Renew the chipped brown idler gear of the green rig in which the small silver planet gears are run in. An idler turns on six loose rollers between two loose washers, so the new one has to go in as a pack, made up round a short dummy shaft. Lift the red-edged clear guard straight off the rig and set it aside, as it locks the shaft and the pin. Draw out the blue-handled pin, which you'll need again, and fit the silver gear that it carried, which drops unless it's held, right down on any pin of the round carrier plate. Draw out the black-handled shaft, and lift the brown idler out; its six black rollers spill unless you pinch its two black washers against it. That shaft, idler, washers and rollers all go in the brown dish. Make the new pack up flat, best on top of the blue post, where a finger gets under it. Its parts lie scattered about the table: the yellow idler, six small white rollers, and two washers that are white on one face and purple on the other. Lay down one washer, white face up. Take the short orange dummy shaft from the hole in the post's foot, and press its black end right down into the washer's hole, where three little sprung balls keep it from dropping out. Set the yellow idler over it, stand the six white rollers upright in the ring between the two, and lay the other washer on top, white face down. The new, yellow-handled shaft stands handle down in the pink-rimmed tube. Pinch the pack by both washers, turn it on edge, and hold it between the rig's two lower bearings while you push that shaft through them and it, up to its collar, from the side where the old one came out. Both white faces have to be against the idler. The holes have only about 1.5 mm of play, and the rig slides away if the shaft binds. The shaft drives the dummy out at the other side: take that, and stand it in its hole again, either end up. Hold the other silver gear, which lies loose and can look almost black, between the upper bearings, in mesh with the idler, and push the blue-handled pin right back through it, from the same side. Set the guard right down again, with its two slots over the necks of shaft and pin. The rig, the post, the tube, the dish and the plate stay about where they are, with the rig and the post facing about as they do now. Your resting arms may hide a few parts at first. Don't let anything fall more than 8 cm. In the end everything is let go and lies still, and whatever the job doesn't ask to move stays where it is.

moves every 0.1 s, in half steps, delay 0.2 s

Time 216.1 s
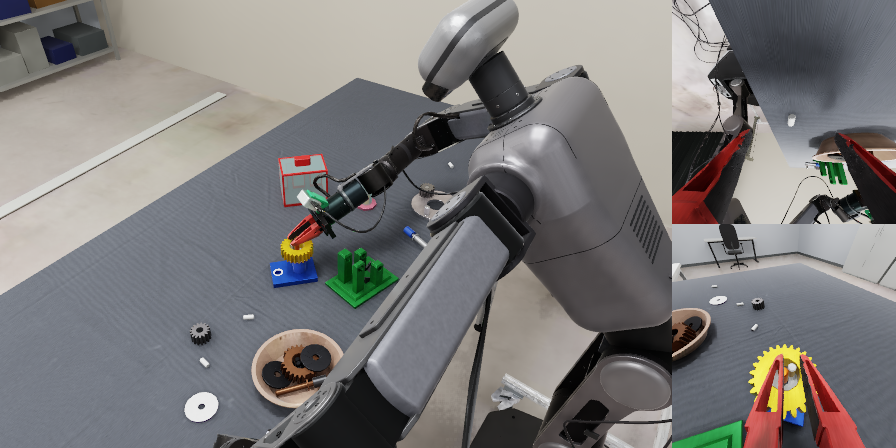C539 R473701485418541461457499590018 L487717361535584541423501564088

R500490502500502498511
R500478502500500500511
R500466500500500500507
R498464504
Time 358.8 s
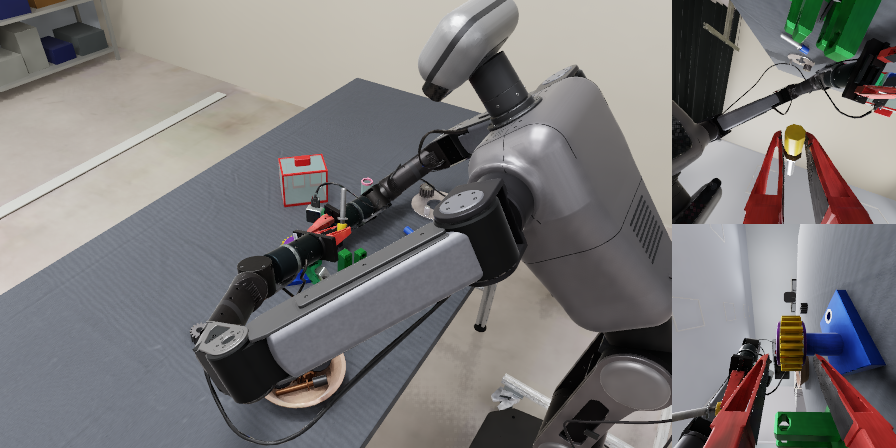C539 R483706490429499429499600499049 L502678467565515574426531559020

R492498499
R492498499
R490498499
R490498499
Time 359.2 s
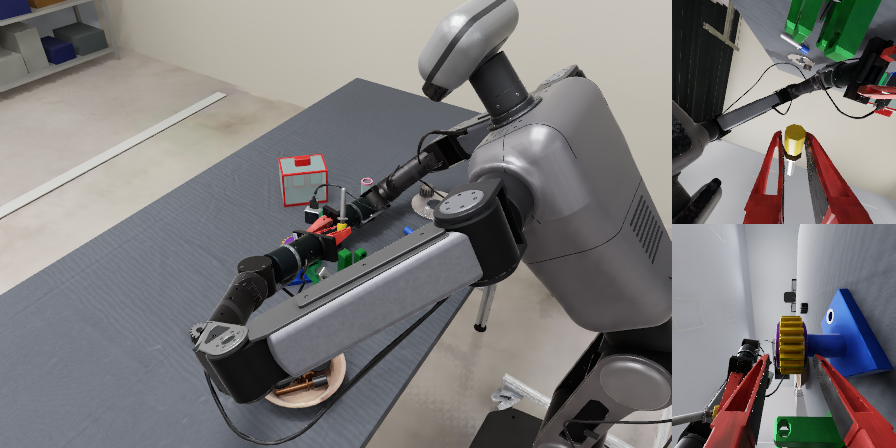C539 R482706489429499429499600499049 L502678467565515574426531559020

R490498501
R490498501
R490496501
R490496499
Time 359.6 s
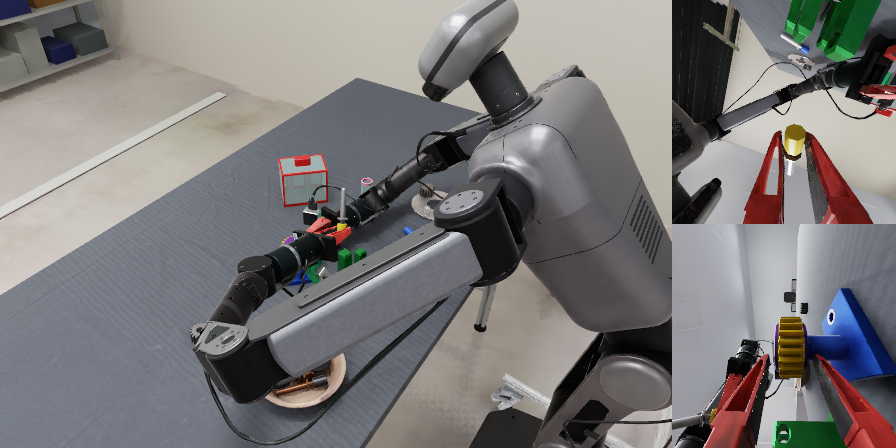C539 R482707488429499429499600499049 L502678467565515574426531559020

R490496499
R490498499
R492496501
R494496503
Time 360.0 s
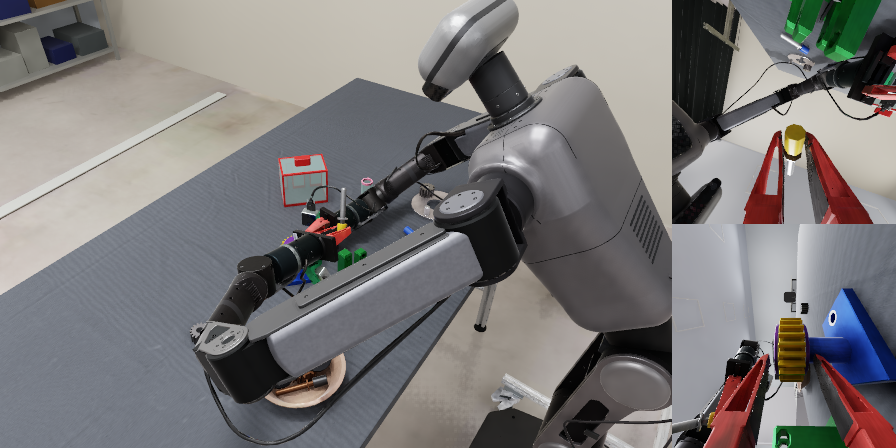C539 R481706488429499429499600499049 L502678467565515574426531559020

R494496505
R494498505
R494496505
R496498502
hold
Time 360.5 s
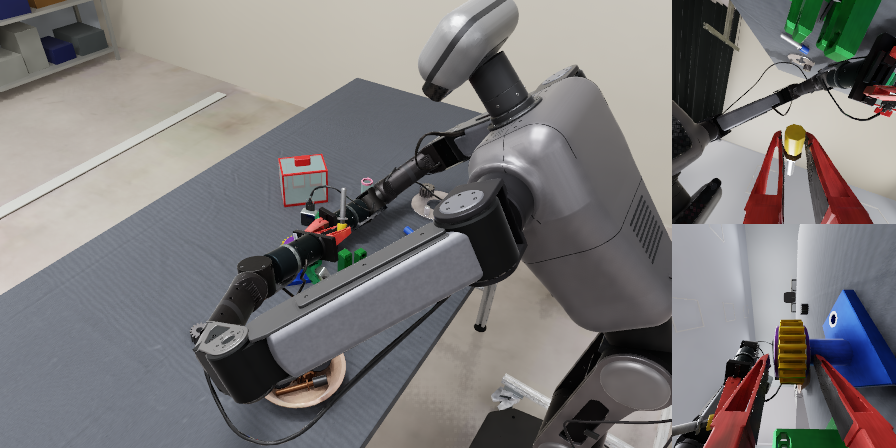C539 R480706488429499430499600499049 L502678467565515574426531559020

hold
hold
R500500502500500500460
R500500502500500500460
R500500500500500500465
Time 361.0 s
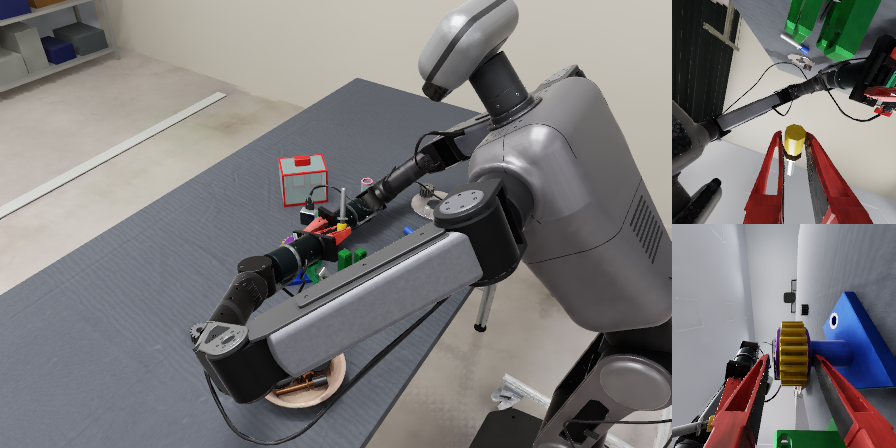C539 R480706488429499430499600500042 L502678467565515574426531559020

R500500500500500500467
R500500500500500500467
R500500500500500500467
hold
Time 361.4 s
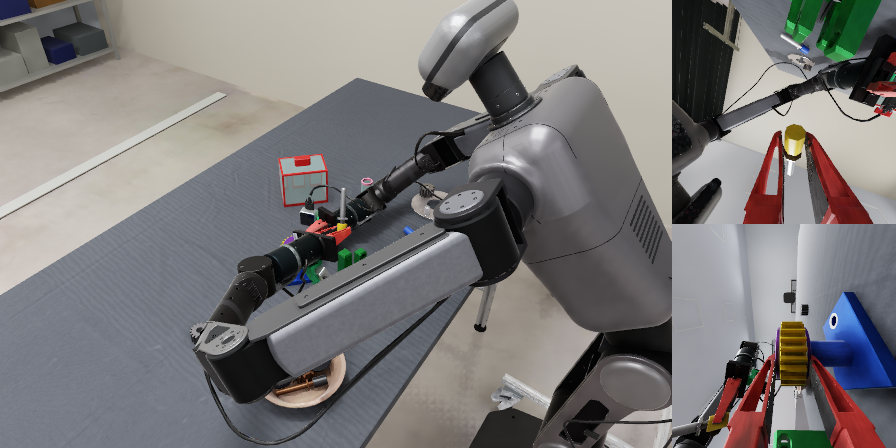C539 R480706488429499430499600500034 L502678467565515574426531559020

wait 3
R500488500
R500476502
R500466502
R500456502
R500448500496496504490
R500458498496496504490
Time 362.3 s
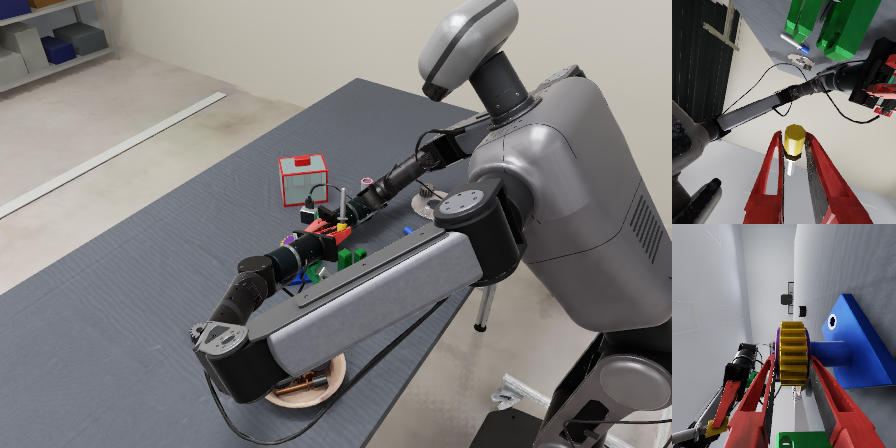C539 R480705489427502431502600502034 L502678467565515574426531559020

R499468494496496504490
R501478494496498504490
R501478494496498504490
R501478492496496504490
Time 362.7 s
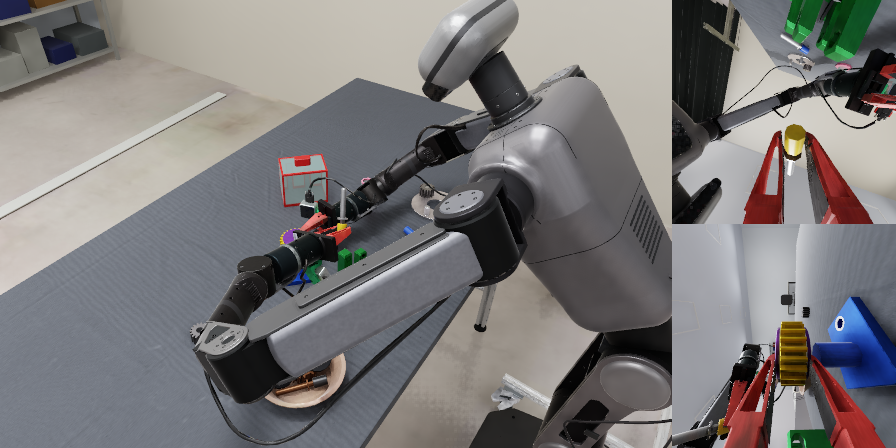C539 R479702489427502431502600502034 L502678467565515574426531559020

R501478492496496504490
R501482494496496504490
R500486496
R500494498
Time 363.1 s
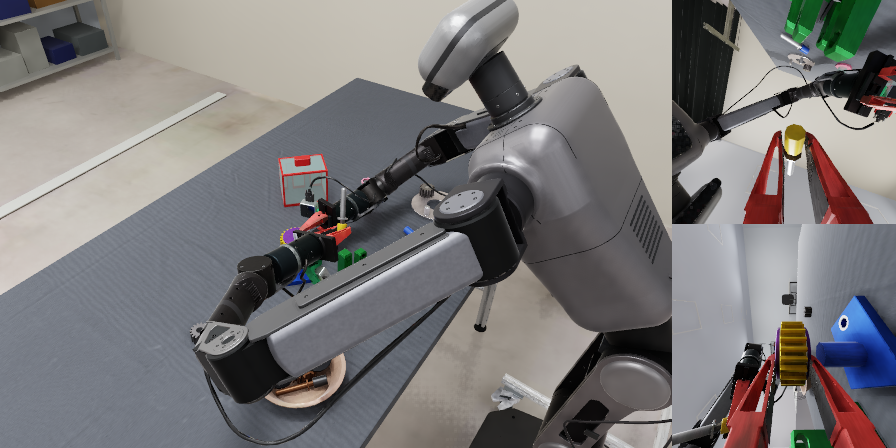C539 R480700489428500430500600501034 L502678467565515574426531559020

hold
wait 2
R500496498498500496490
R500492498495502490490
R500486502492504483490
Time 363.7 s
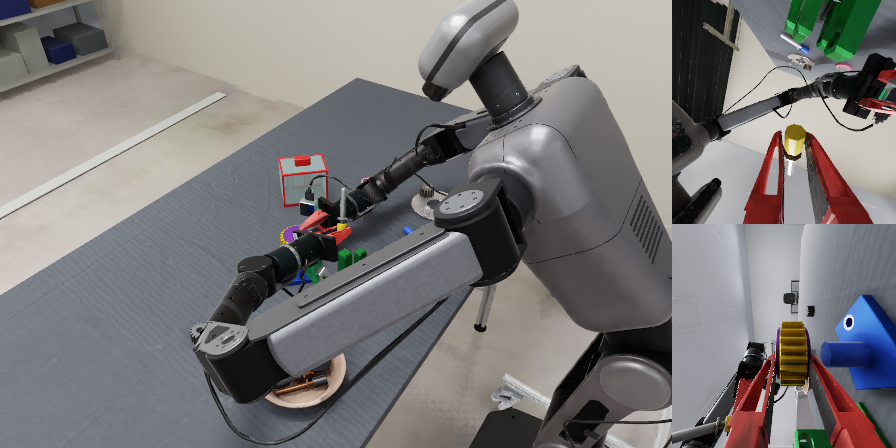C539 R480699489428500430500600500034 L502678467565515574426531559020

R503480508487508471490
R509474509484510463490
R519470508481510458490
R529470505481512454490
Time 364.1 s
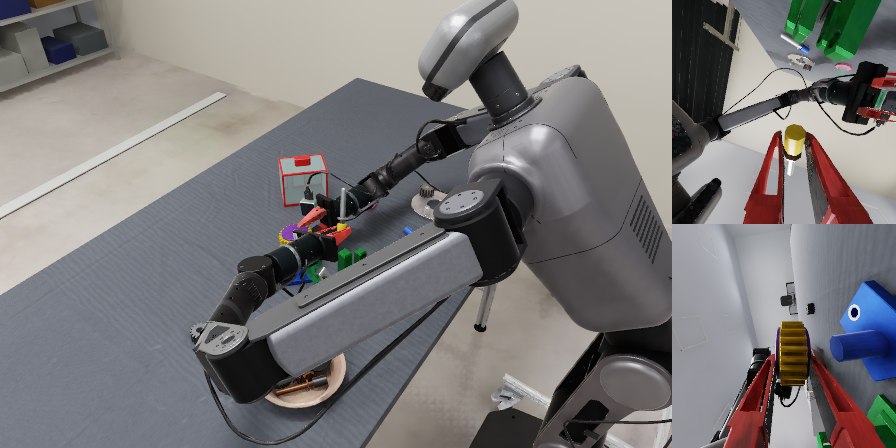C539 R480695488426507433519597489034 L502678467565515574426531559020

R537470504483514452490
R549472503483514450490
R561472502483516450490
R571476503485516449490
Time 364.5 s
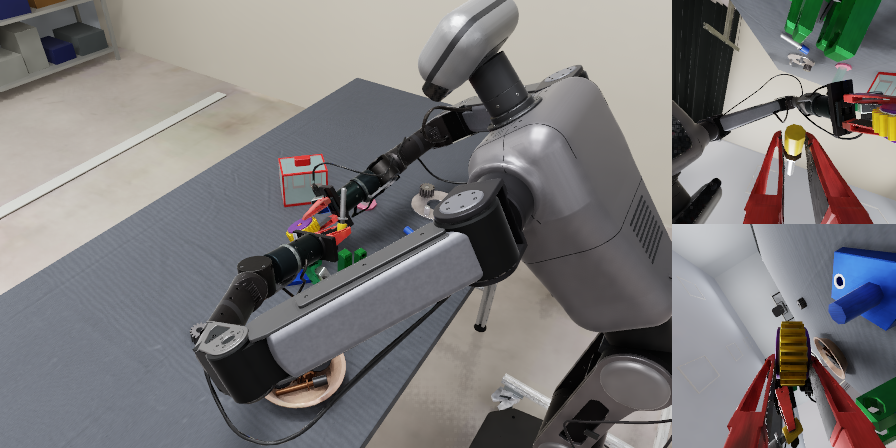C539 R486689487426524438551581471034 L502678467565515574426531559020

R577480504489516451490
R579484506491518455490
R579488508496518460490
R573492508498516466490
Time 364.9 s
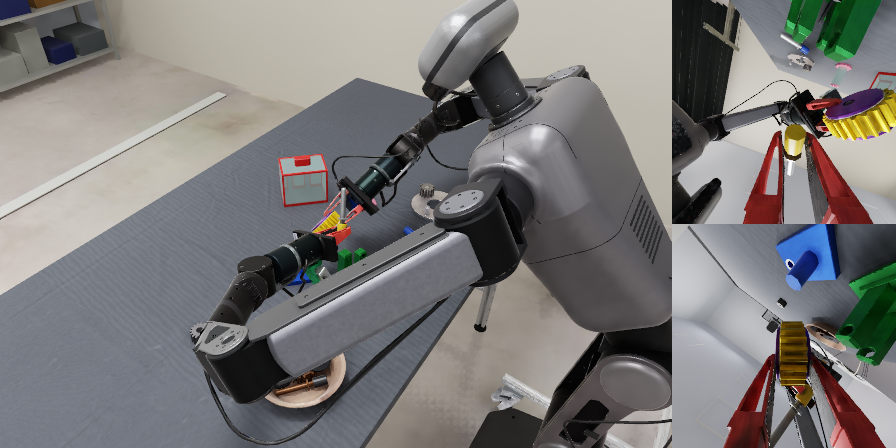C539 R499686486430542441570557457034 L502678467565515574426531559020

R562494512499514472490
R547496511502510480490
R529500511503508490490
R509502511502504498490
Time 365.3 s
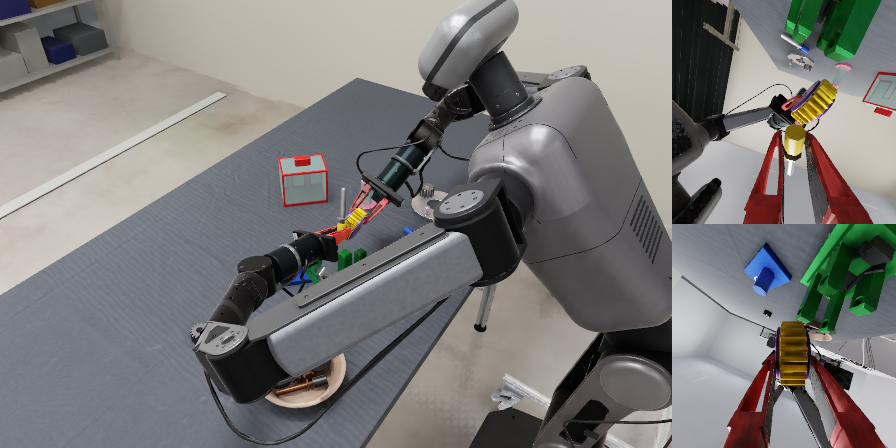C539 R513683485437556446577537448034 L502678467565515574426531559020

R499504512
R497504510
R497506512
R497506510
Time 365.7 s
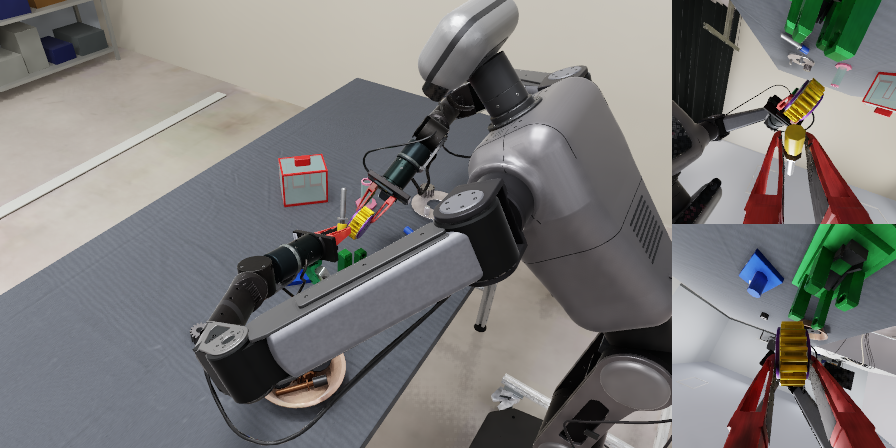C539 R515683485438557446578535447034 L502678467565515574426531559020

R497506510
R499504508
R501504506
R500504502
hold
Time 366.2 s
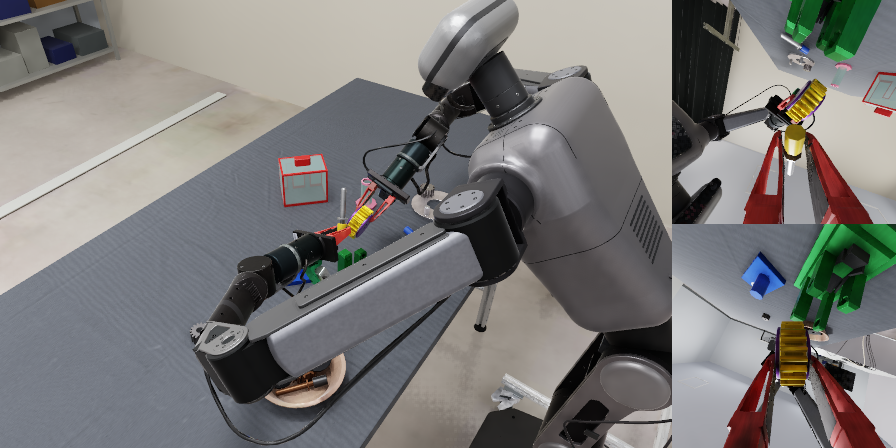C539 R515683486437557447577535447034 L502678467565515574426531559020

hold
R502506498499504494490
R507518489494512479490
R513528474490522463490
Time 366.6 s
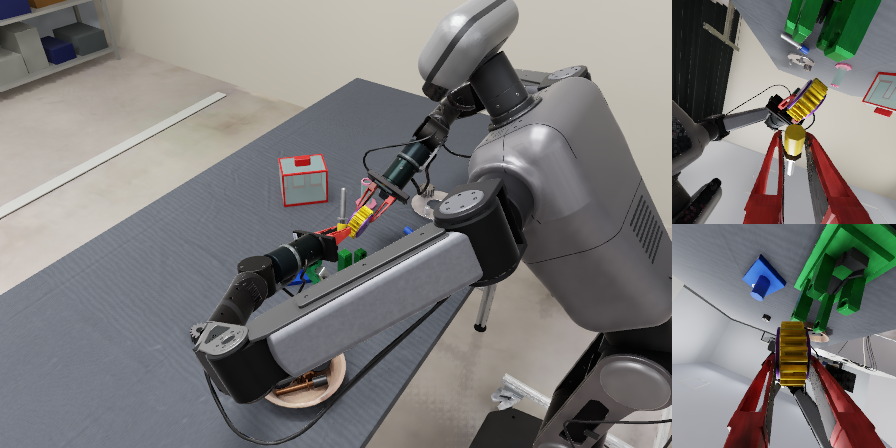C539 R515684487437558448577535446034 L502678467565515574426531559020

R522532457487526457490
R525528453490526459490
R524524461492522465490
R517512470495514476490
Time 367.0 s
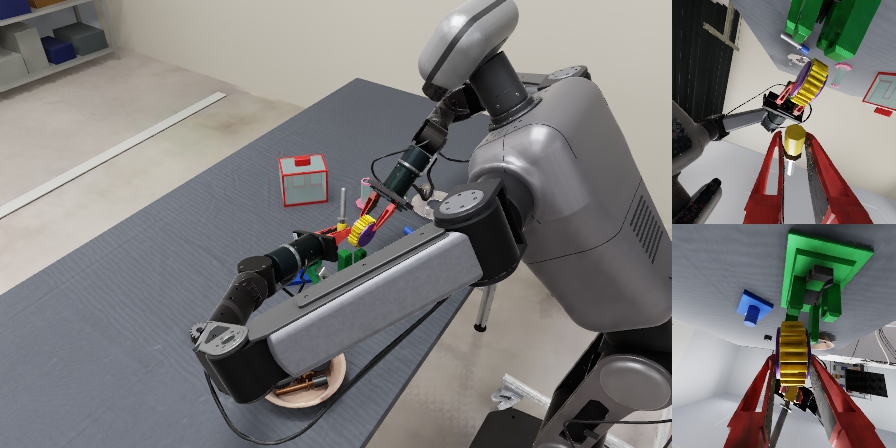C539 R518691484446573457569509428034 L502678467565515574426531559020

R508502481497504490490
R503498488
R501498494
R501498494
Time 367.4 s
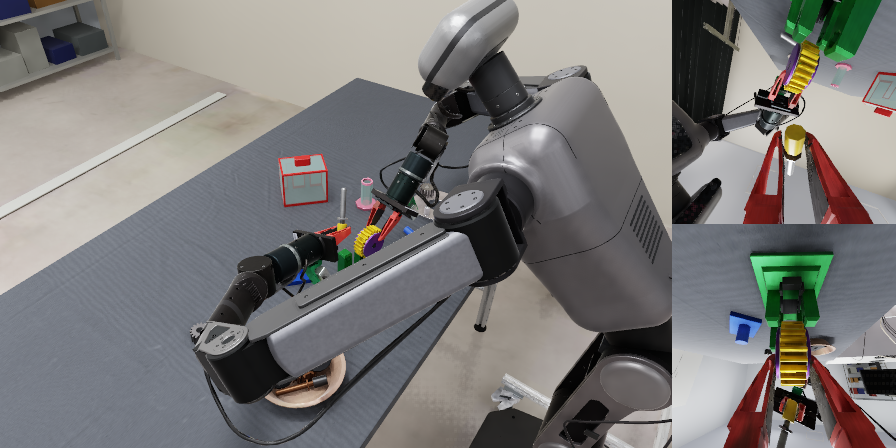C539 R520693481451577459564500423034 L502678467565515574426531559020

R501498494
R501498494
R501498494
R502498496
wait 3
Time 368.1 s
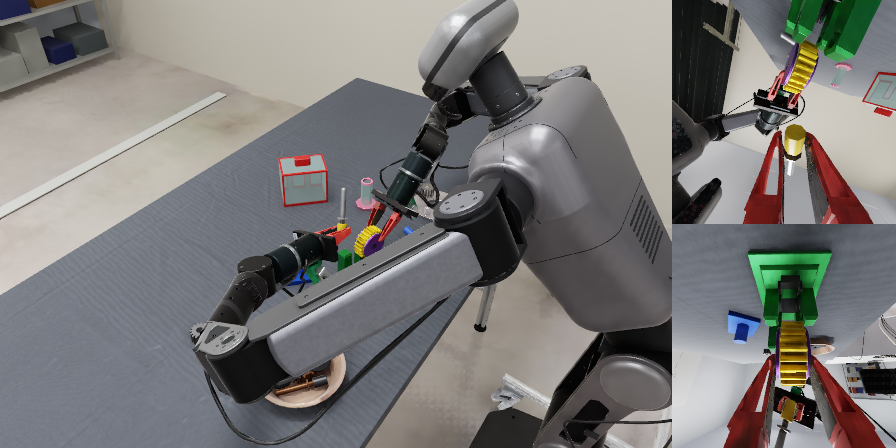C539 R520693481451577459565500424034 L502678467565515574426531559020

L493506511505502510490
L478522539520508536490
L457540571535514569490
L448542600543520588490
L446534612544524590490
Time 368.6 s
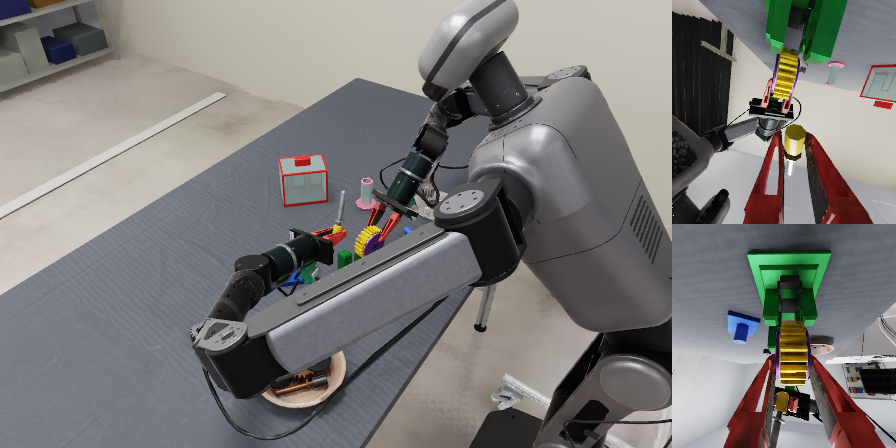C539 R520693481451577459565500424034 L499682470564521574424511564020

L453522606538522578490
L474508575526516552490
L494498539510508521490
L499496514
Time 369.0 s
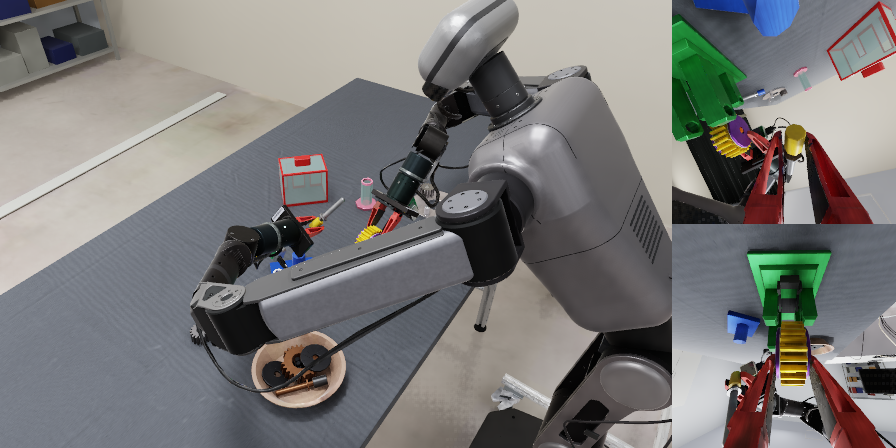C539 R520693481451577459565500424034 L487690489557538573447449568020

L498496504
L496498504
L496498504
L498496504
hold
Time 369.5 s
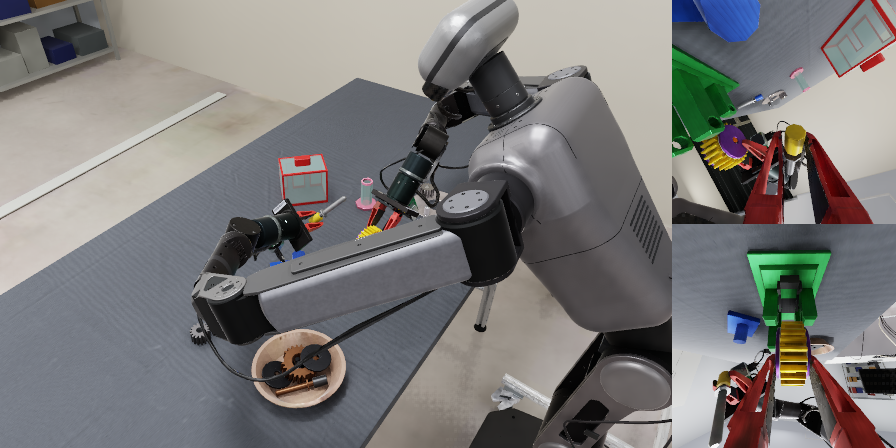C539 R520693481451577459565500424034 L487690491557538573449448568020

hold
hold
L500504504500502504490
L503516512503512512490
L507530525507526523490
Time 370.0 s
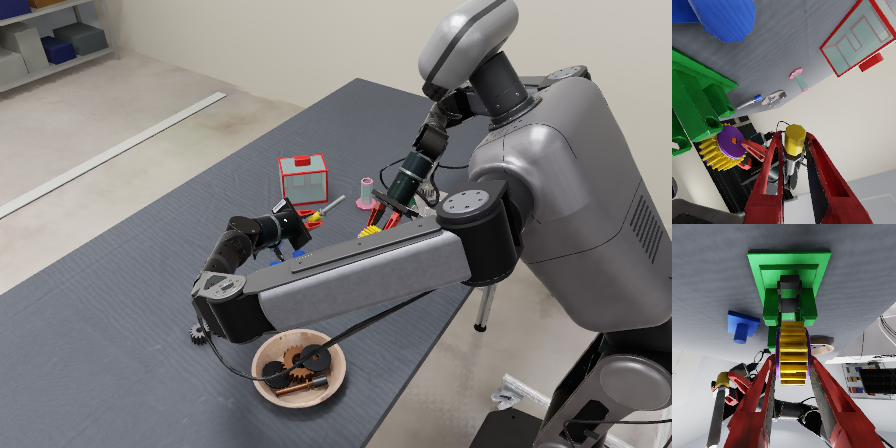C539 R520693481451577459565500424034 L487690491557538572450447568020

L512542539510538535490
L521546548512548541490
L526548552513554543490
L530548553513558543490
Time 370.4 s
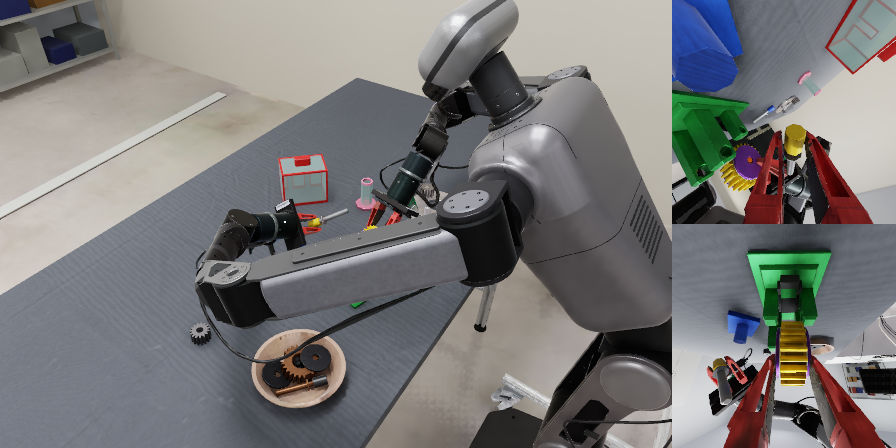C539 R520693481451577459565500424034 L487697495562547562476435573020

L532544551510562541490
L533536545508560537490
L532526539507556529490
L529518529504548522490
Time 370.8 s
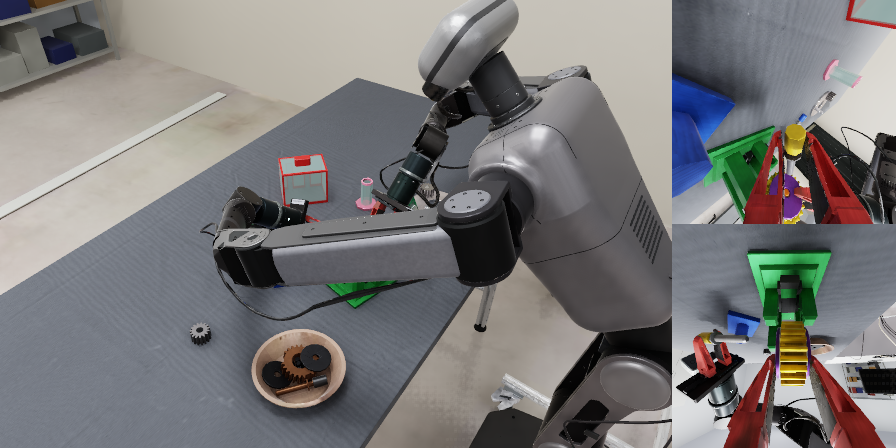C539 R520693481451577459565500424034 L490708502566564539528431566020

L524512522502536516490
L520506514501522510490
L511500509500508504490
L504500502
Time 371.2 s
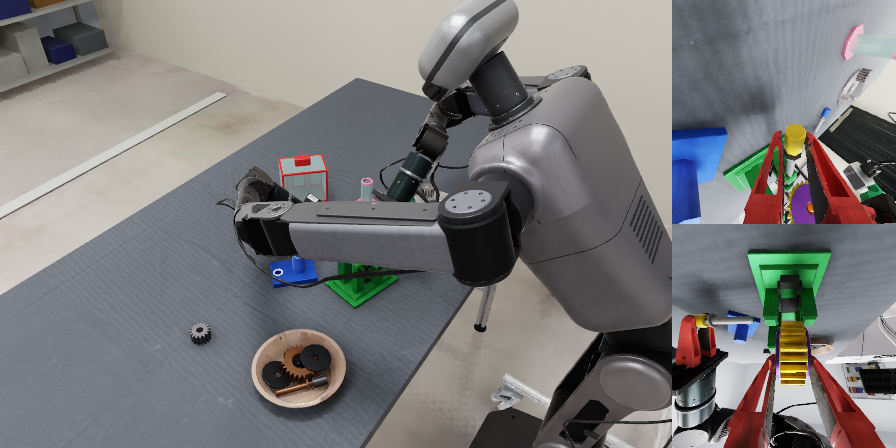C539 R520693481451577459565500424034 L495712506565574520557436551020

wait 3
R500502500
hold
R502506498
R502510498502500502490
R502516500 L500502498
R504520500 L502502498
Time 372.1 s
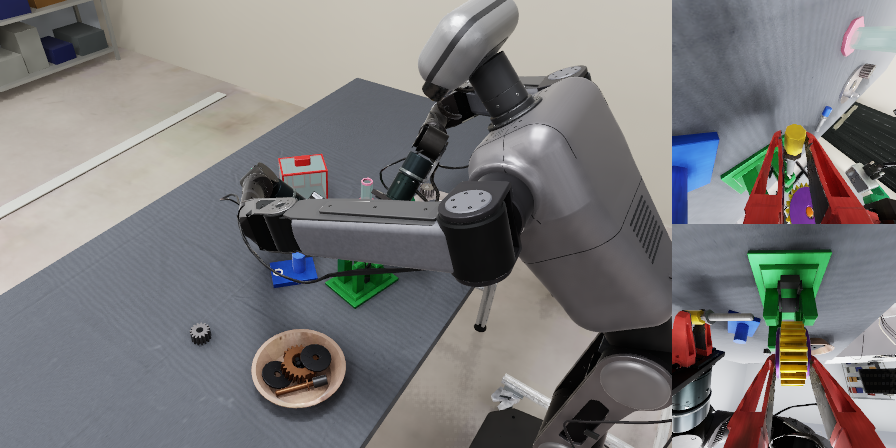C539 R520693481451577459565500424034 L496712507565574520558436550020

R502524500 L505502493
R500524502 L507502489
R502518500 L503504492
R502516500 L501504492
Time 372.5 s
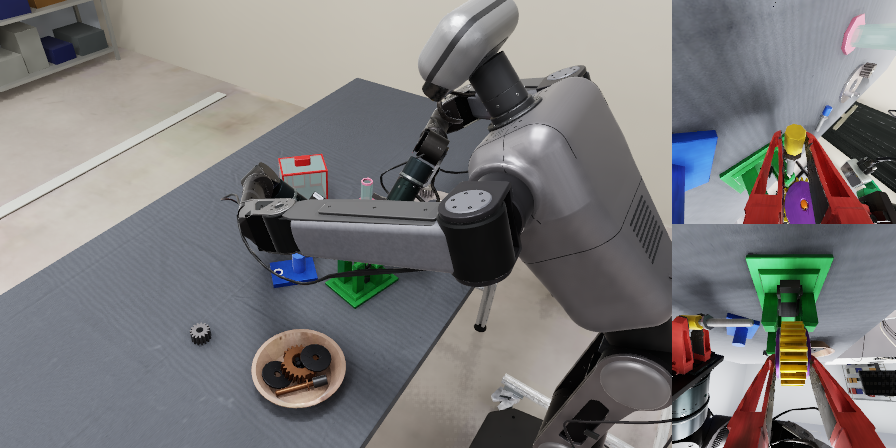C539 R521697480451577459565501424034 L497711506565574519559436550020

R502518500 L505504491
R504520500 L507502491
R502518500 L505504489
R502516500 L505504491
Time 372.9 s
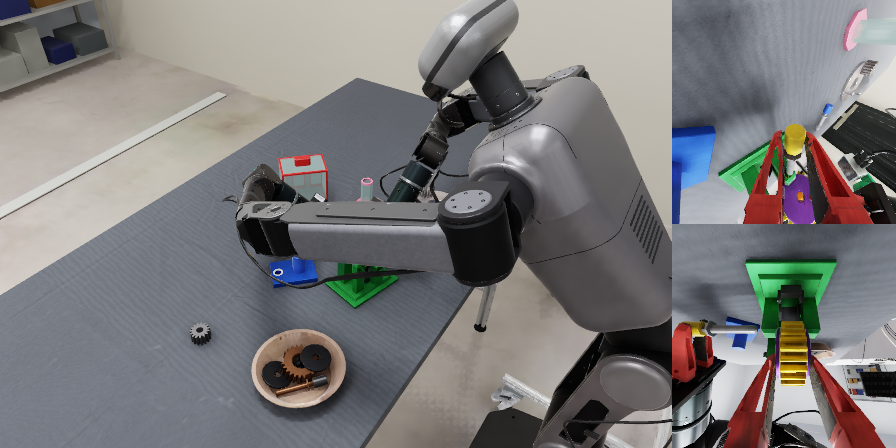C539 R520699481450577460565502424034 L497711504564574519559436550020

R502516500 L505504491
R502514500 L503502494
R504514500 L503502494
R504514500 L504502496
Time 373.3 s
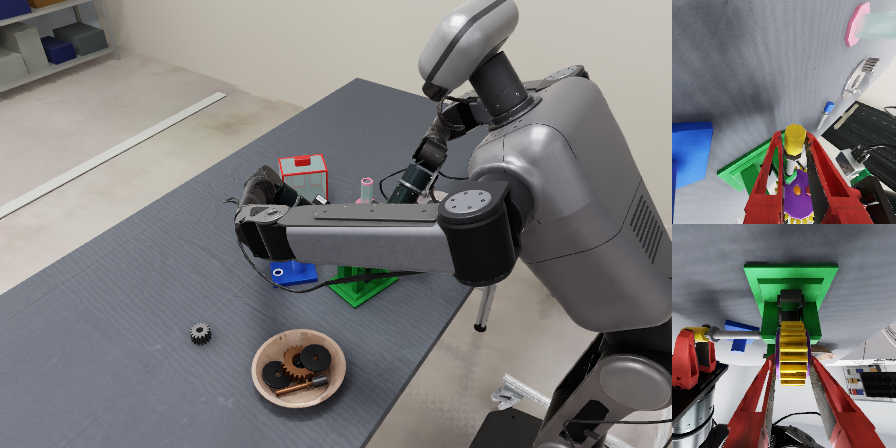C539 R520701481451577459565501424034 L498712503565574519559436550020

R504514500 L504502496
R504512500 L504504496
R502510500 L504502496
R502510500 L505502493
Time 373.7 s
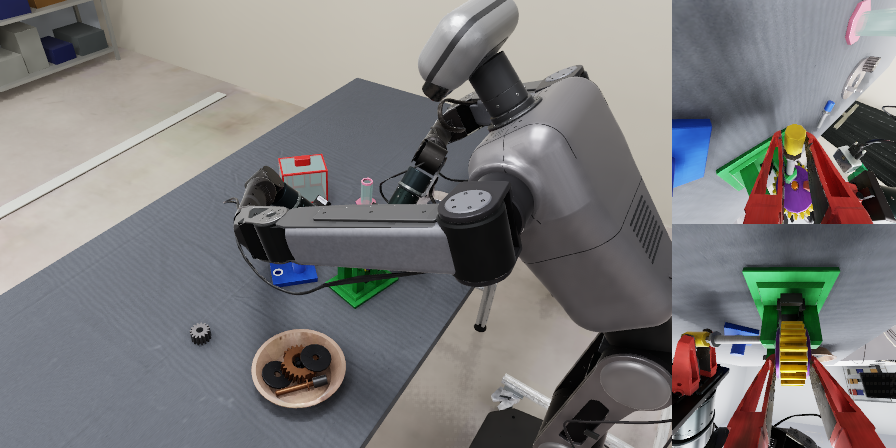C539 R520702481450577460565502424034 L498712503564574520559436550020

R504510500 L504502496
R504510500 L504502496
R502510500 L506502495
R504510500 L506502495
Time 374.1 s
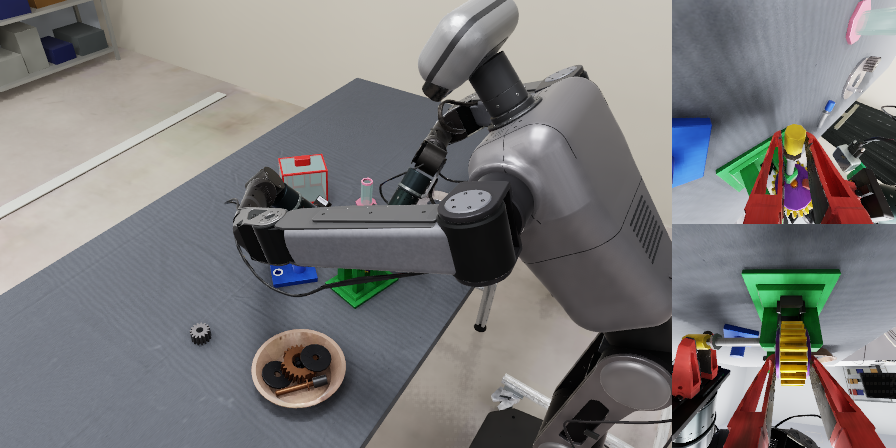C539 R520703481450577459565502424034 L499712502564574520559436550020

R504510500 L506502495
R504510500 L504502496
R504512500 L504502496
R504510500 L504502496
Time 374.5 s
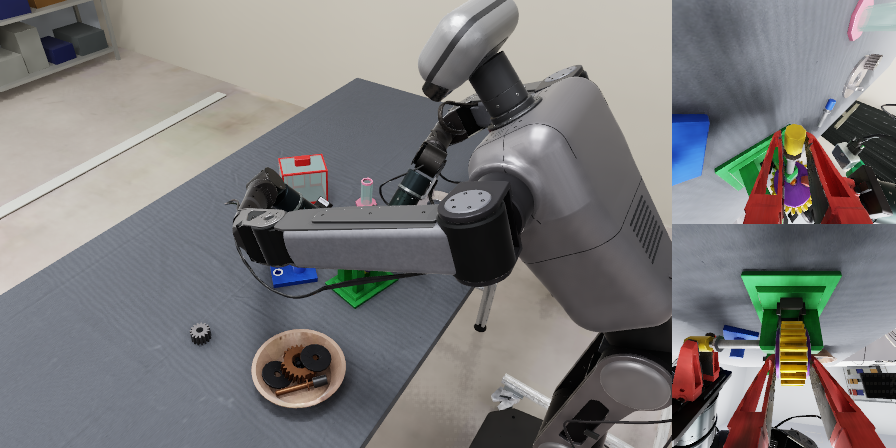C539 R520704481450577459565502424034 L500712501564574519559436550020

R504510500 L504502496
R502510500 L504502496
R502510500 L504502496
R504506500
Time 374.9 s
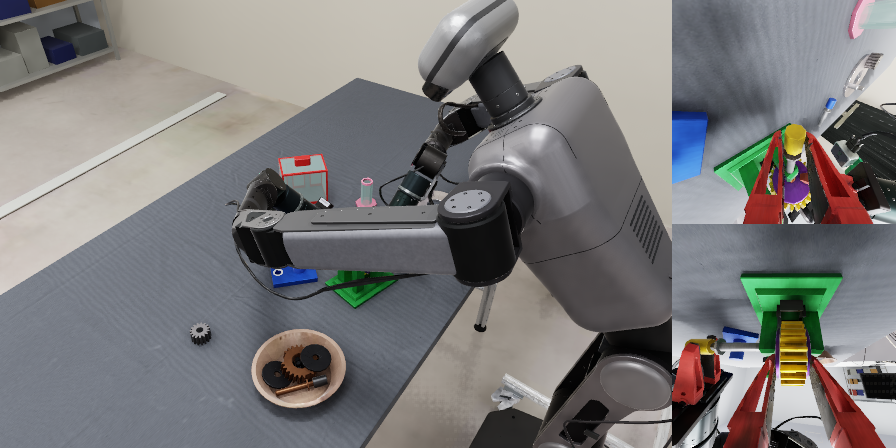C539 R520705481450577459565502424034 L500712501564574519559436550020

R504504500
R502504500
R502504500
R504504500
R502504500
hold
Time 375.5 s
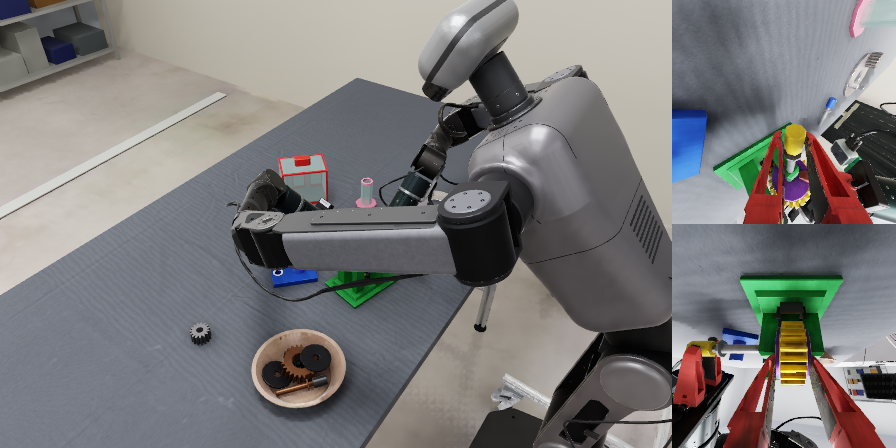C539 R520706481450577459565502424034 L500712500564574519558436550020

hold
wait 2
L502498500500498500490
L502498498
hold
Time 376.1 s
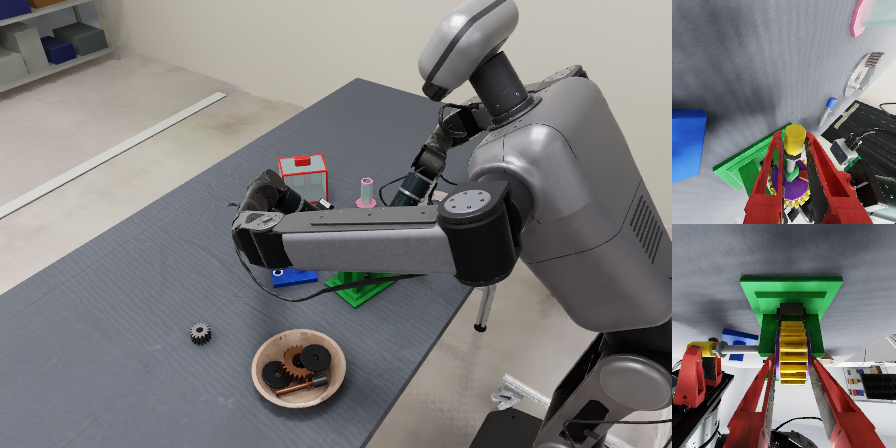C539 R520706481450577460565502424034 L500712500564574520558436550020

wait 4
R500502500
L502500500
L502500498
L504500496500498500490
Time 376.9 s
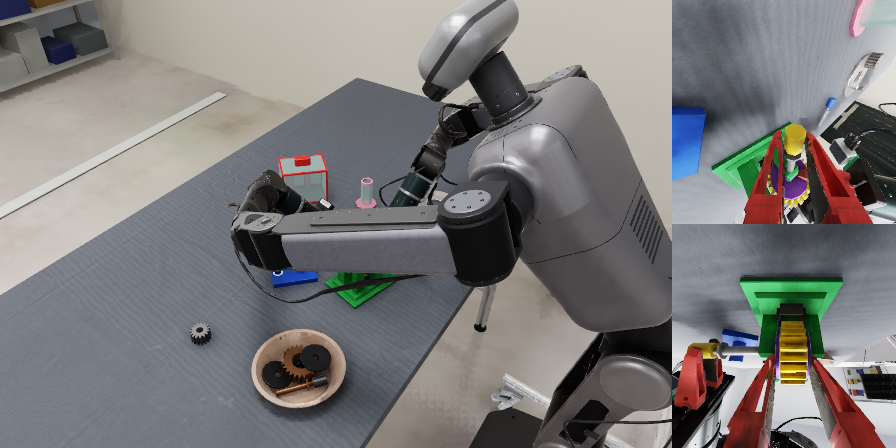C539 R520706481451577460565501424034 L501712500564574520558436550020

L505500493
L507500493
L505500493
L506500495
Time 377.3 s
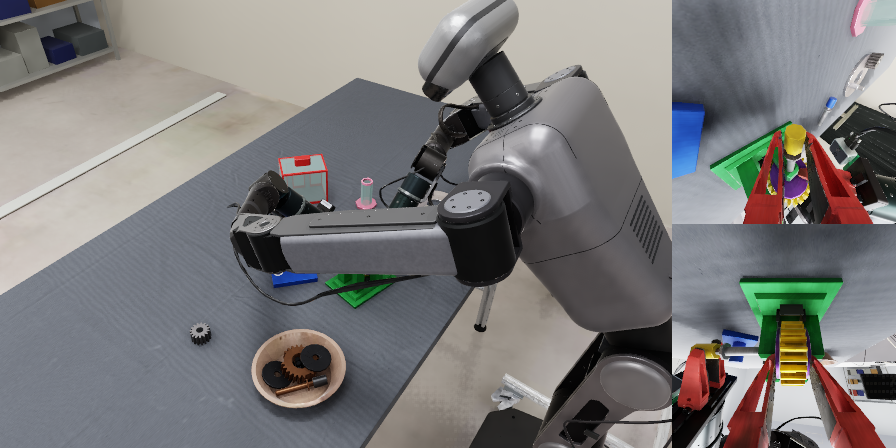C539 R521706481451577460565501424034 L501712499564574521558436551020

L505500493
L507500493
L509500493
L508502495
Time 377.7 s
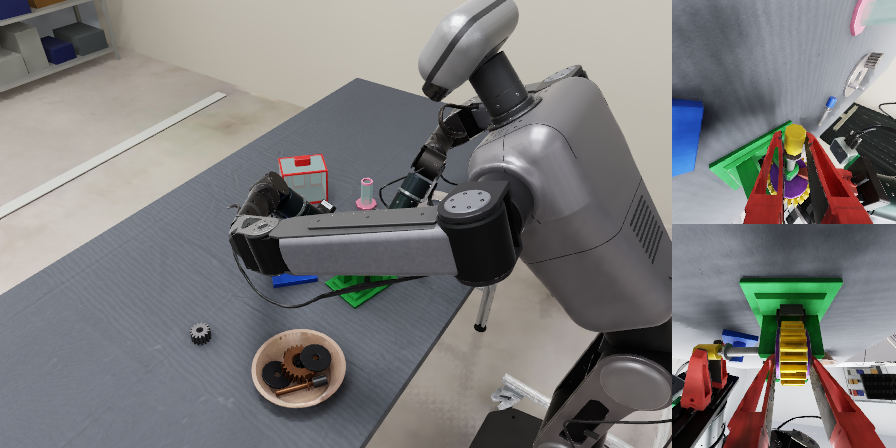C539 R521706481451577460565501424034 L501712498564574521558436551020

L508500495
L508500495
L509500493
L509502493
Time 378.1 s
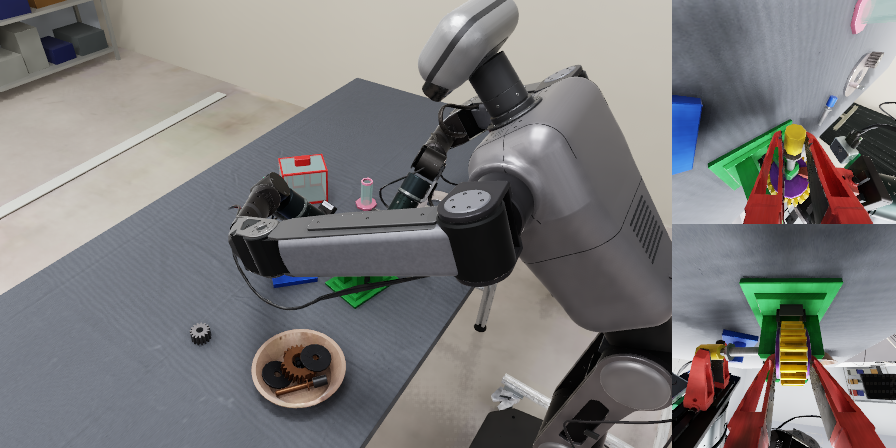C539 R521706481451577460565501424034 L502712498564574522557436551020

L507502493
L506500495
L506500495
L506500495
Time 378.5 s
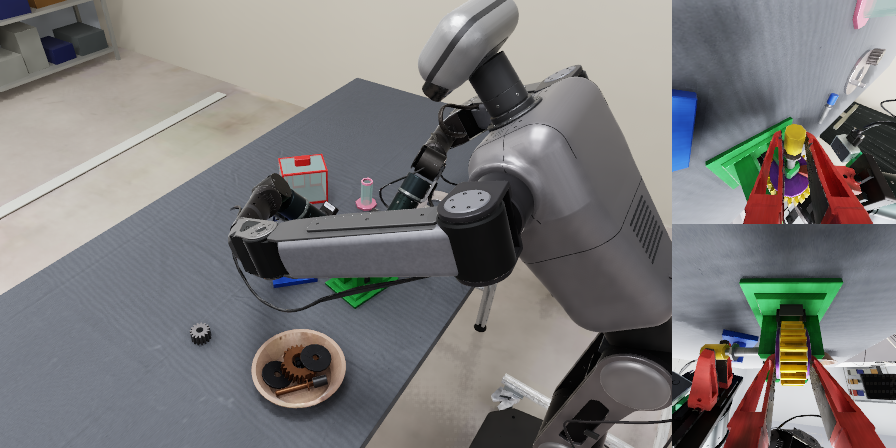C539 R521706481451577460565501424034 L503712497564574521557436551020

L506500495
L504502498
L504502498
hold
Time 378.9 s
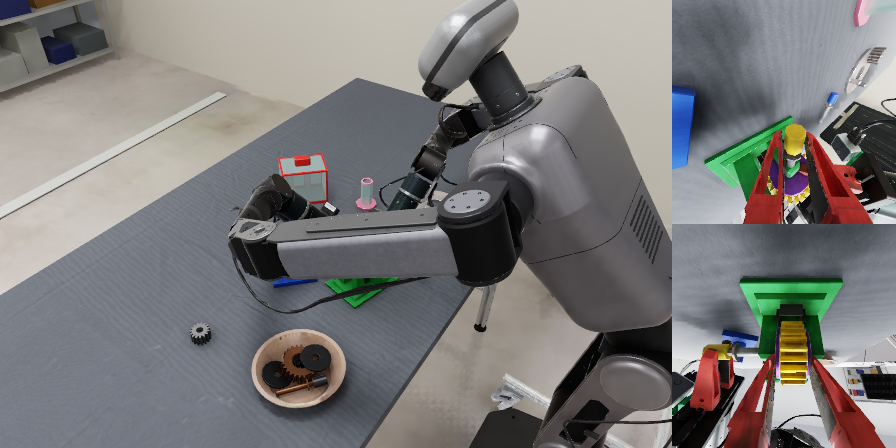C539 R521706481451577460565501424034 L503712496564574521558436551020

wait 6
L502500498
hold
L506500495
L507500491
L505500493
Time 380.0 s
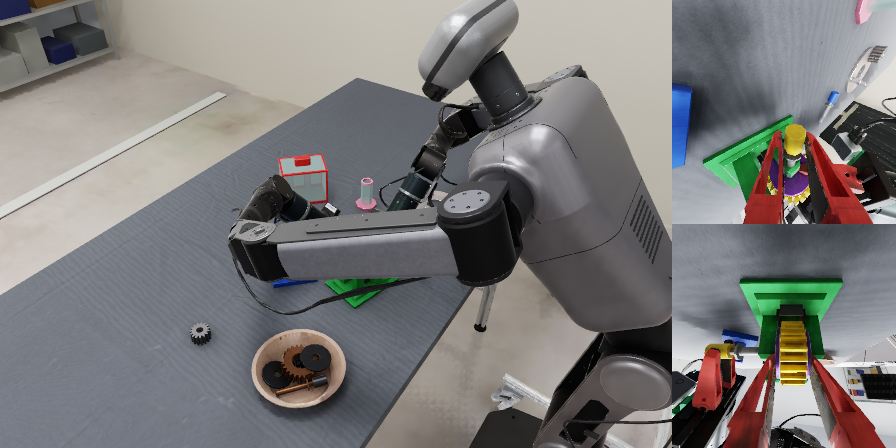C539 R521706481451577460565501424034 L504712496564574521558436551020

L504500496
L503498494
L505498493
L504500496
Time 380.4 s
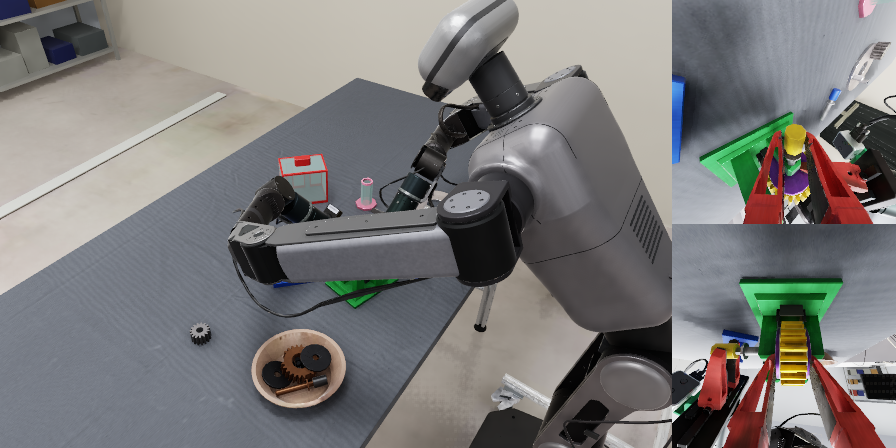C539 R521706481451577460565501424034 L505712494564574520558436551020

L502500496
L502500496500498498490
hold
L500500498
